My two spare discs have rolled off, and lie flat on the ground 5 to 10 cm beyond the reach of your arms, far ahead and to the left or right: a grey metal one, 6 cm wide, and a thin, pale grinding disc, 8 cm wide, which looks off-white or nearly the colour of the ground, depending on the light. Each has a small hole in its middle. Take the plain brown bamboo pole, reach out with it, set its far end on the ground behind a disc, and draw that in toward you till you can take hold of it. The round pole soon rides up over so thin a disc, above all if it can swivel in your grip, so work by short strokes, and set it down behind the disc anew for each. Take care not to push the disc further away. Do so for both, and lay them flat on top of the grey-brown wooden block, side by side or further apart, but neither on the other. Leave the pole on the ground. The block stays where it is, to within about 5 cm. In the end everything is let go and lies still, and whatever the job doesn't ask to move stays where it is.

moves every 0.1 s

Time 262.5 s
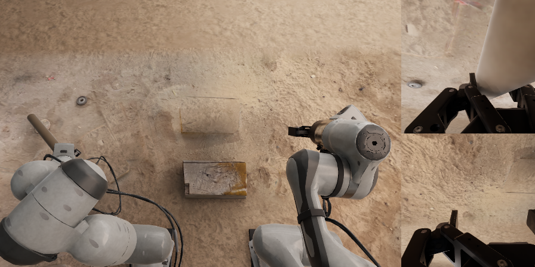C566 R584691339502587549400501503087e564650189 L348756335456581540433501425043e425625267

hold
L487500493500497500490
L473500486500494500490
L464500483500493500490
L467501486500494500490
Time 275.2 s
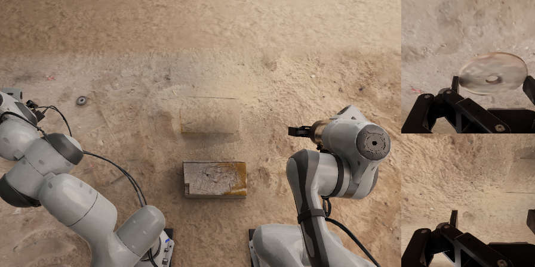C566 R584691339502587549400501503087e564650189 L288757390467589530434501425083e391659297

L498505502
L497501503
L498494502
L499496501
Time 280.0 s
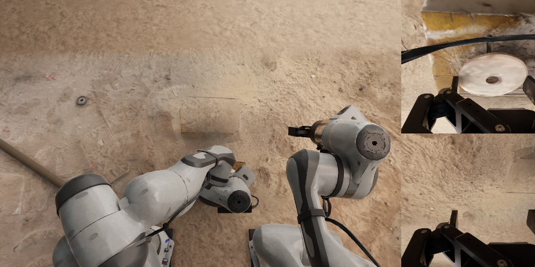C566 R584691339502587549400501503087e564650189 L523763318500589545400500500083e450623257

L502509500
L502505501
L501506500
L501507500
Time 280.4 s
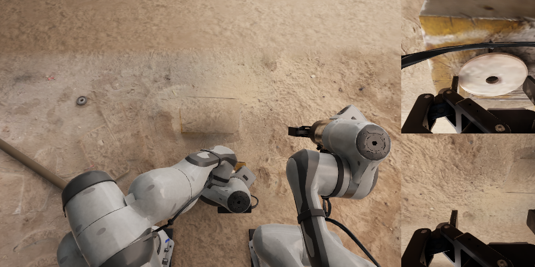C566 R584691339502587549400501503087e564650189 L523766318500589545400500500083e453623259

L501507500
L502503500
hold
L501500500501501500514
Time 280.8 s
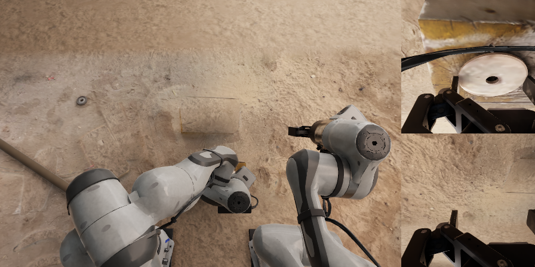C566 R584691339502587549400501503087e564650189 L524767318500589545400500500083e454624260

L500501500501501500505
L500501500500500500505
hold
hold
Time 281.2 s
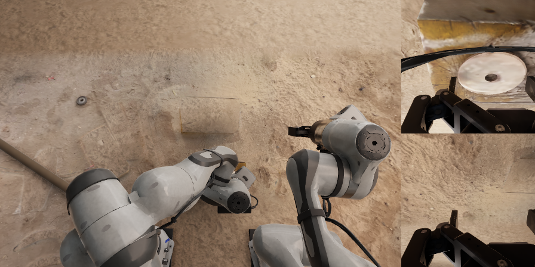C566 R584691339502587549400501503087e564650189 L524767318500589545400500500088e454623260

hold
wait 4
L500476500
L500452500
L498435499
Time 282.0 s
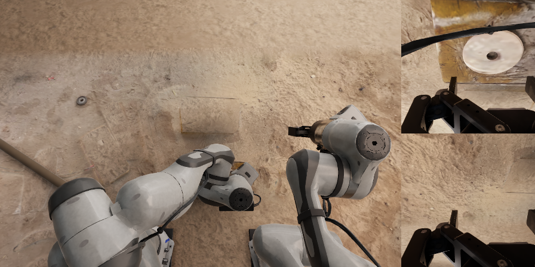C566 R584691339502587549400501503087e564650189 L525755319501589546400501500088e446622254

L495440495
L498471496
L499493498
L499507498
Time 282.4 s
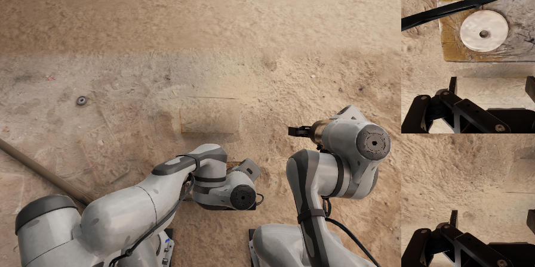C566 R584691339502587549400501503087e564650189 L524744318500589545400500500088e434622247

L501502500
L500498501
hold
hold
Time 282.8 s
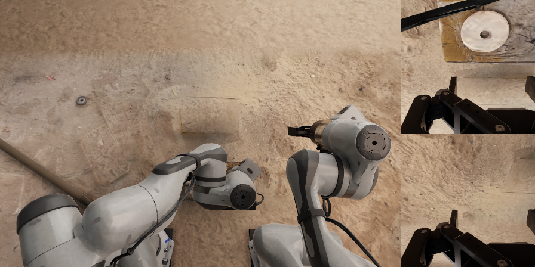C566 R584691339502587549400501503087e564650189 L524744318500589545400500500088e435622247

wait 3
L500499503e501500500
L501498514500499500500e507499503
L501496530499497501500e516499508
L501496547498495502500e526498515
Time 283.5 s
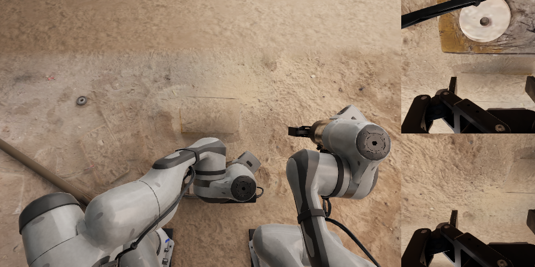C566 R584691339502587549400501503087e564650189 L523742326498590544400500497088e438622249

L500496561497494502500e532499522
L494496575496494502500e534501529
L485497587496493502500e533504536
L473501598496493501500e531508545
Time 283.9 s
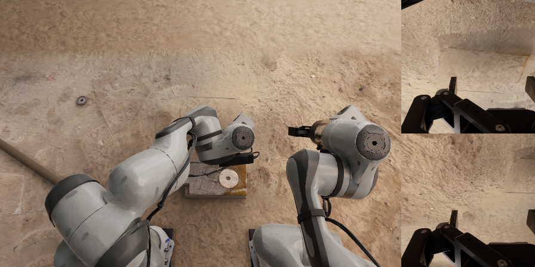C566 R584691339502587549400501503087e564650189 L517740359491591540401496487088e449623262

L461504605496492501500e526513553
L444509610495492500500e518518560
L426512612496492499500e506524566
L406518610496491498500e493530570
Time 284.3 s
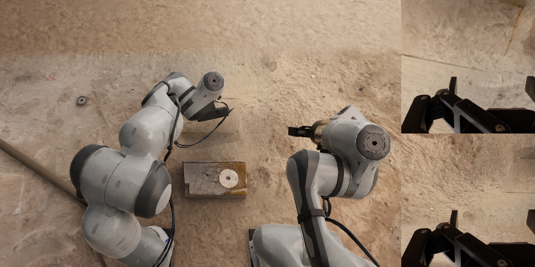C566 R584691339502587549400501503087e564650189 L488744403486593533404495474088e454631285

L386523606497491498500e482536570
L379527589498492497500e471541564
L367528574499493497500e460543556
L354531558499493497500e450547547
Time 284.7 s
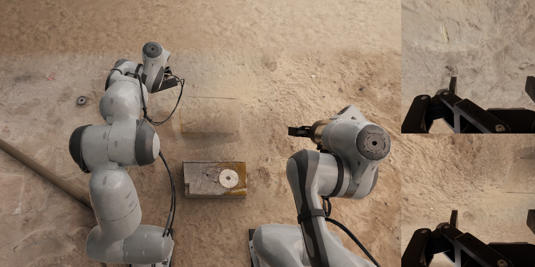C566 R584691339502587549400501503087e564650189 L431755437484595529408496462088e440647309

L353534540500493497500e445549538
L357535523501493498500e443549527
L363533507502494498500e444547517
L373532494502495498500e446545508
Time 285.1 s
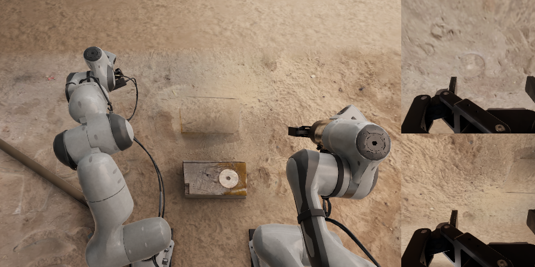C566 R584691339502587549400501503087e564650189 L370769442483594528412498452088e418666319

L388529486503495498500e452542502
L406525482503496499500e459537497
L426520481502497499500e468530495
L448515485502498499500e478522495
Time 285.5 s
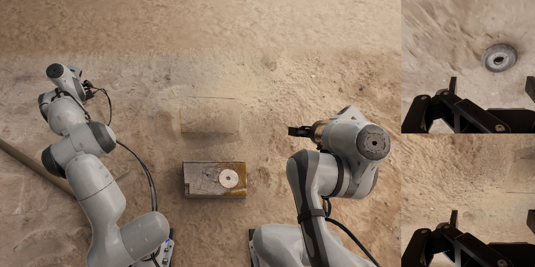C566 R584691339502587549400501503087e564650189 L332779433481594530415500447088e402680319

L472508492e488513497
L492503499e496505499
L501501501
hold
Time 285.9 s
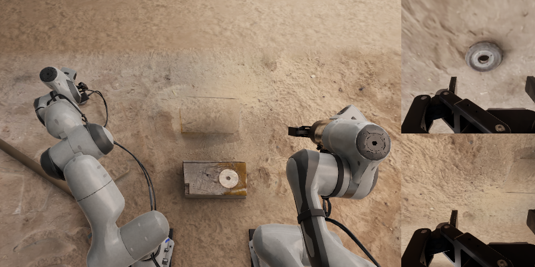C566 R584691339502587549400501503087e564650189 L328780432482594530415500447088e400682318

L499502499
hold
hold
hold
hold
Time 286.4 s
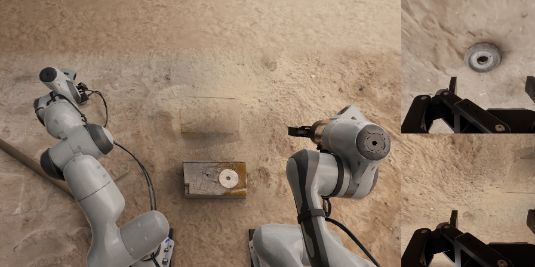C566 R584691339502587549400501503087e564650189 L328780432482594530415501447088e399682318

hold
hold
hold
L502510501500499500486
L503518501500499500486
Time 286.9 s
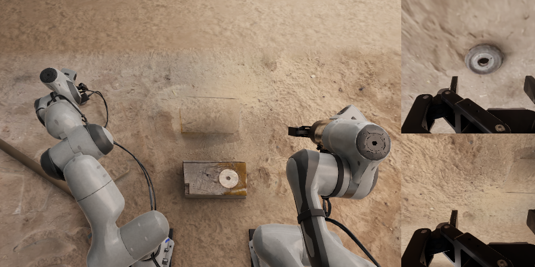C566 R584691339502587549400501503087e564650189 L328783432482594530416501446080e399683318

L503520502500500501489
L501513502
L500508500
L500508500
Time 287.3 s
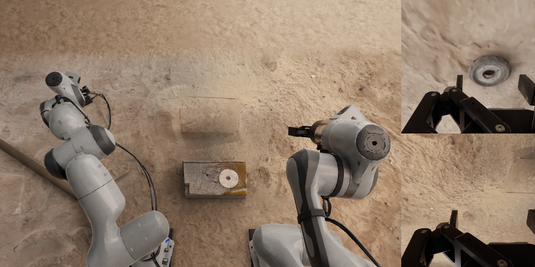C566 R584691339502587549400501503087e564650189 L329788432482594531415501447073e399687319

L500509500
L499506501
L499505500
L499506499
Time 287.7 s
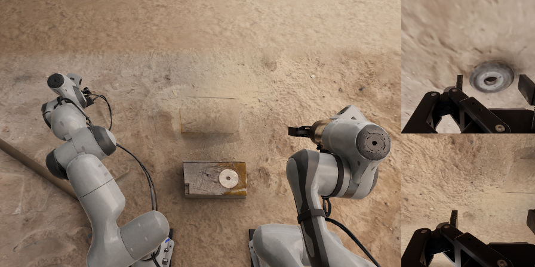C566 R584691339502587549400501503087e564650189 L329791433482594531415501447073e399689320

L499506499
L499503500
hold
L500502499499500500473
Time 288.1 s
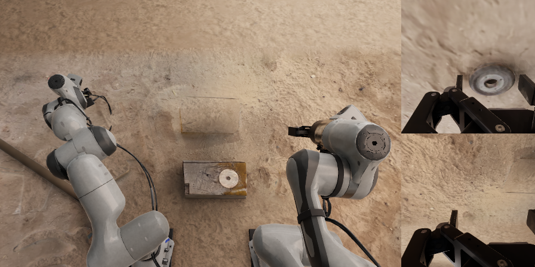C566 R584691339502587549400501503087e564650189 L329792433482593531415501447072e399690320

L500502499499500500473
L500502499499500500476
L502505499500500500485
L502505498500500500488
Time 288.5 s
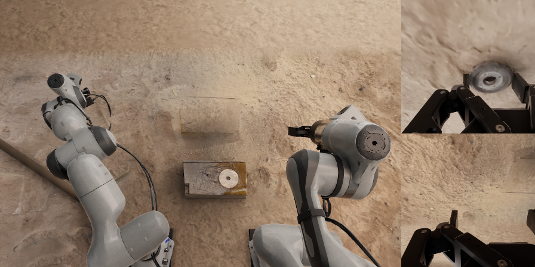C566 R584691339502587549400501503087e564650189 L328791433482593531415501447059e399690320

L502505498500500500488
L502505498499500500488
L502505498
L502505498
L502505498
L502505498
L502505498
L502505498
L502505498
L502505498
L502505498
L502505498
L502495498
L502486498
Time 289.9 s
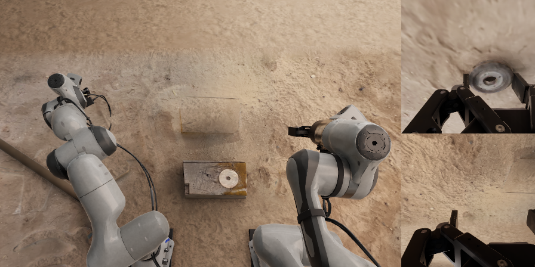C566 R584691339502587549400501503087e564650189 L329791433482593530415501447059e399688319

L504466494
L505451490
L507446486
L508449486
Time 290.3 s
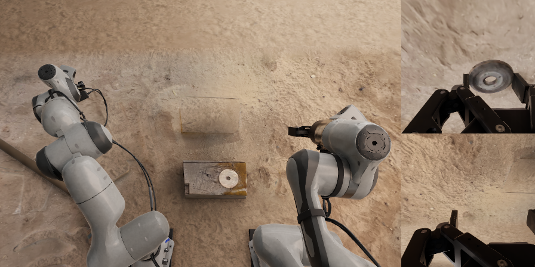C566 R584691339502587549400501503087e564650189 L331771430482594530415501447059e402673316

L507451488
L507450488
L505469492
L502491495
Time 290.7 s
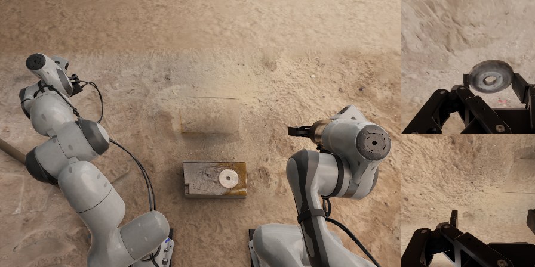C566 R584691339502587549400501503087e564650189 L333755426482594530415501447059e405661311

L500506500
L499502501
L500496500
L500497499
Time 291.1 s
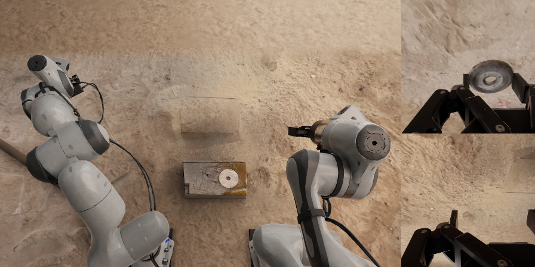C566 R584691339502587549400501503087e564650189 L333756426482594530415501447059e405662311

hold
hold
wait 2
L504499501e502498500
L515498503e506495500
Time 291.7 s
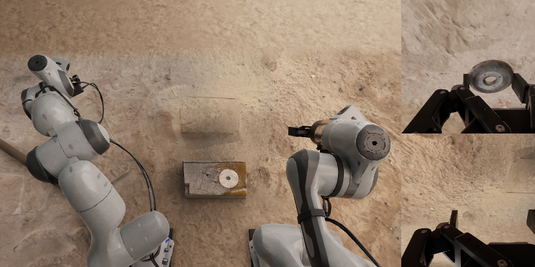C566 R584691339502587549400501503087e564650189 L334756427482594530415500447059e406661311

L531496507499499499490e512491500
L547494509499499498490e518486500
L560492509498499497490e523483499
L572492506498499497490e527479496
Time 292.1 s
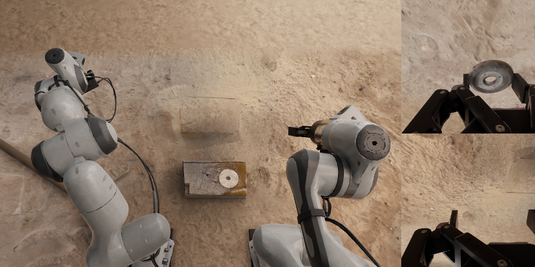C566 R584691339502587549400501503087e564650189 L355754431484595528416502446059e414655311

L582491503497499498490e531476493
L591491498497498498490e535474490
L598491490497498498490e537473485
L602490482497498498490e537472480
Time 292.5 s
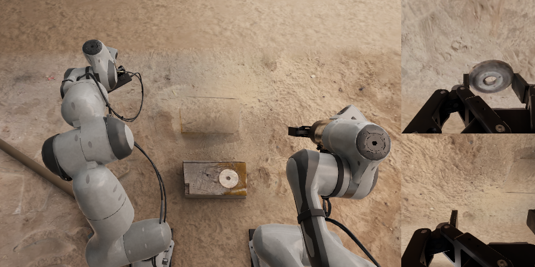C566 R584691339502587549400501503087e564650189 L395750430487596524417503444059e428645306

L604491472497498499490e537471475
L604492463497498500490e535473470
L602493453498497501490e532474465
L597494445498497501490e527475461
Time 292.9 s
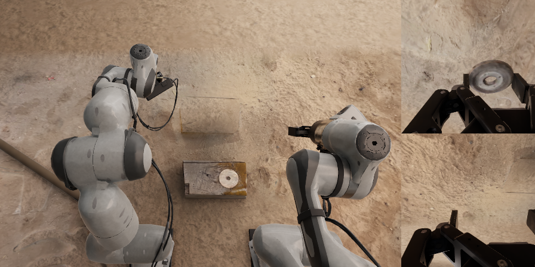C566 R584691339502587549400501503087e564650189 L440747414487597520419501441059e442634294

L590496436498498501490e522477457
L581498430499498502490e516480455
L572500425500498502490e510482453
L562501422501498503490e504485453
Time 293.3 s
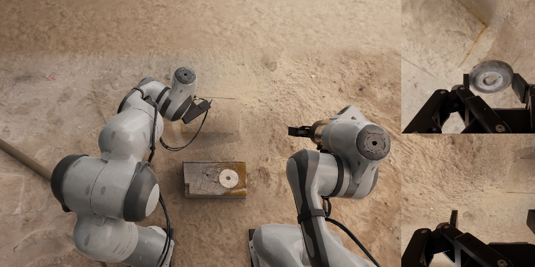C566 R584691339502587549400501503087e564650189 L474746385484597518421498439059e449626276

L551503421501498503490e497488455
L540504422502498503490e492490457
L530506425503498502490e487493459
L521507429503499502490e483495463
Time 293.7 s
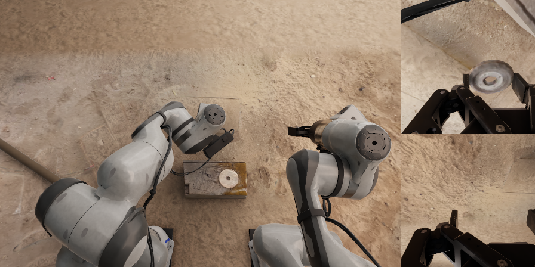C566 R584691339502587549400501503087e564650189 L491748352480596520422497437059e446623258

L515508434503499502490e480498468
L508508441503499501490e479499473
L503508448504500501490e479501477
L499508456504500501490e480502481
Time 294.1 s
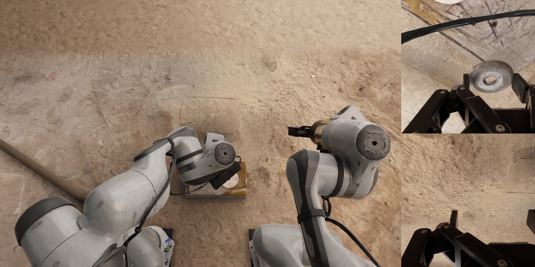C566 R584691339502587549400501503087e564650189 L495752328478594525423499437059e438622247

L499507465503499501490e483502487
L498506473502499501490e486502491
L498504482e489502493
L498502490502500500490e492501495
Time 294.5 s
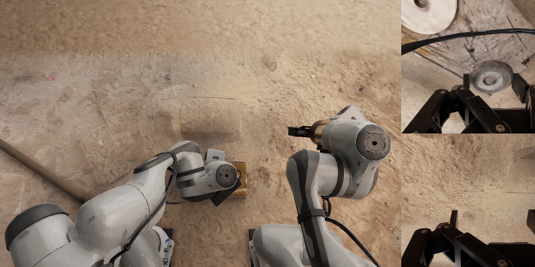C566 R584691339502587549400501503087e564650189 L494755318477594527423500436059e433623244

L499500497e496501497
L500499500
hold
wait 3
L500508501
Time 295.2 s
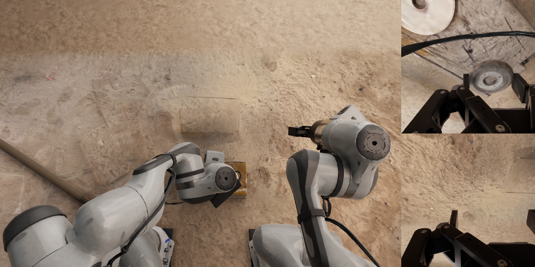C566 R584691339502587549400501503087e564650189 L494755317477593528423501436059e433623244

L500516501
L500520501
L501513501
L501507501
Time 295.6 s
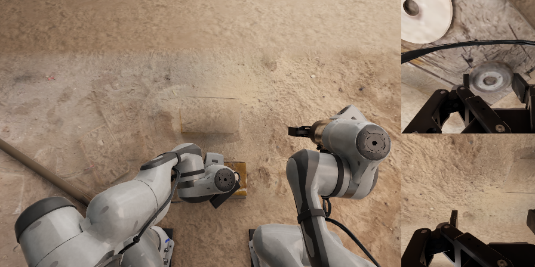C566 R584691339502587549400501503087e564650189 L494761317477593528423501436059e437622247

L501507500
L500510500
L500509500
L500506501
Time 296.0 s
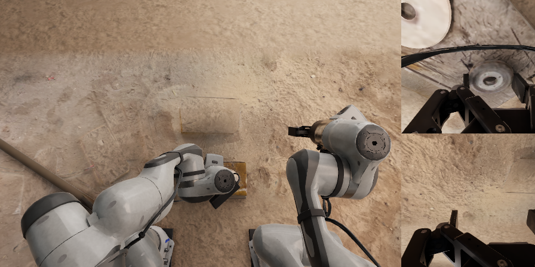C566 R584691339502587549400501503087e564650189 L494764317477593528423501436059e440622249

L501506500
L501507500
L501506500
L501503501
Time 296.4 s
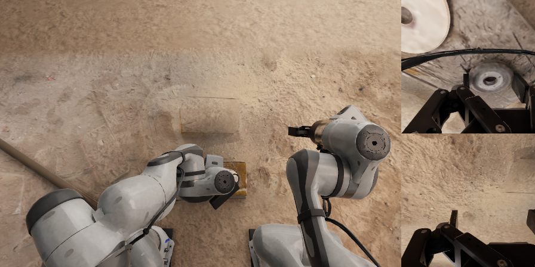C566 R584691339502587549400501503087e564650189 L494766317477593528423501436059e441622251

hold
L500501501500500500529
L500501500500500500529
L500501500500500500529
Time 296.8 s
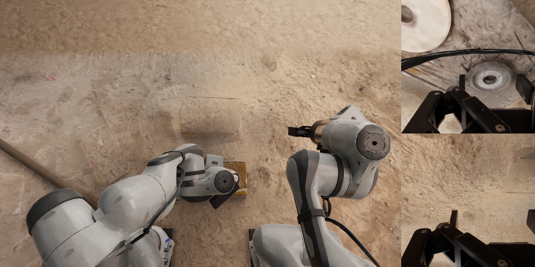C566 R584691339502587549400501503087e564650189 L494766317477593528423501436073e442622251

L501501500500500500520
L500501500500500500510
hold
hold
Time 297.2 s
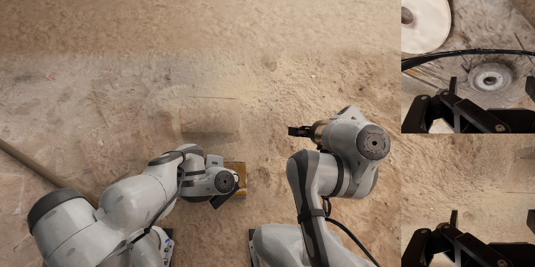C566 R584691339502587549400501503087e564650189 L494766317477593528423501436088e440622250

hold
L500476500
L500452500
L499435498
L498440496
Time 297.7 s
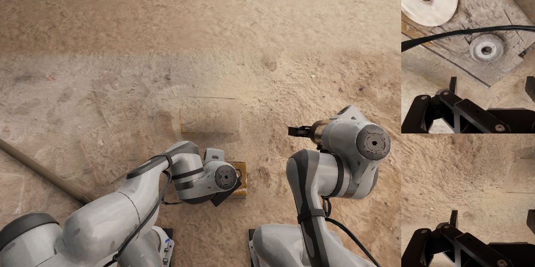C566 R584691339502587549400501503087e564650189 L494747318478593529423502436088e428624239

L500470497
L501492498
L500506498
L500503499
